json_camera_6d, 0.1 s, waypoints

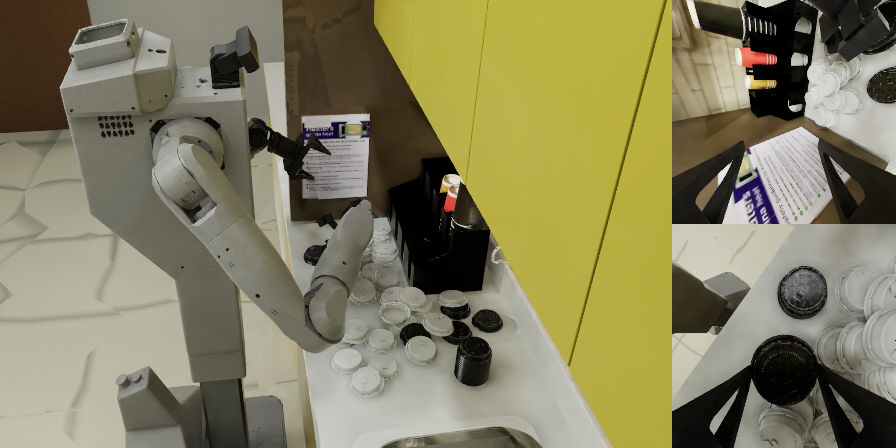R 1 104 2036, -30 61 73, 71 -38 60, 77. L -49 -172 2029, 83 39 40, -54 73 41, 88. Camera 1305, 0 -83 -56
{"right": {"position": [0.001, 0.104, 2.036], "rotation": [-0.642, -0.698, 0.317, 0.706, -0.376, 0.600], "gripper": 0.077}, "left": {"position": [-0.049, -0.172, 2.029], "rotation": [0.136, 0.562, -0.816, -0.543, 0.732, 0.413], "gripper": 0.088}}

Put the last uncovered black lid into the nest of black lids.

{"right": {"position": [-0.019, 0.076, 2.078], "rotation": [-0.666, -0.682, 0.301, 0.684, -0.400, 0.610], "gripper": 0.072}, "left": {"position": [-0.048, -0.172, 2.029], "rotation": [0.140, 0.564, -0.814, -0.547, 0.729, 0.411], "gripper": 0.090}}
